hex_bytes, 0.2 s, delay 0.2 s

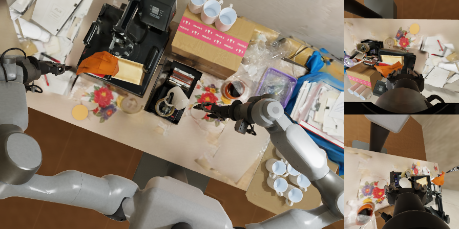R 126 983 65, -60 80 6, -73 -58 36, 88. L -446 953 255, 26 92 29, -94 18 29, 30. Camera 1331, 0 100 5, 100 0 0

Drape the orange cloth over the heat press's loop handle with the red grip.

8008008008008008000028B27E171A8746BE8A8AA1
